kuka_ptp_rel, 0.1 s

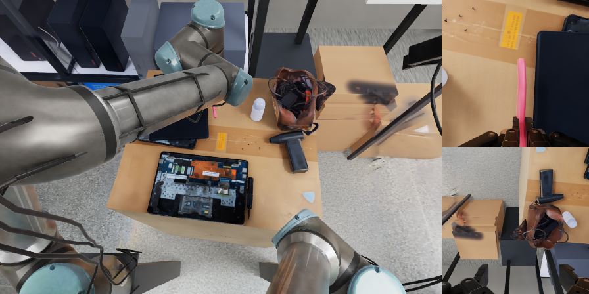R joints 45 -127 109 -95 -70 -41, 377 -365 445, 50 -2 -86, 1 100 -1, 88. L joints 52 -62 95 -123 -90 -44, 579 22 73, 0 -1 -100, -10 99 -1, 9. Camera 73 -8 769, 41 0 -91, 1 -100 0

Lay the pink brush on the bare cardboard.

L: PTP_REL {A1 -0.17, A2 1.14, A3 0.09, A4 -1.19, A5 0.11, A6 -0.06}
L: GRIP(0.0)
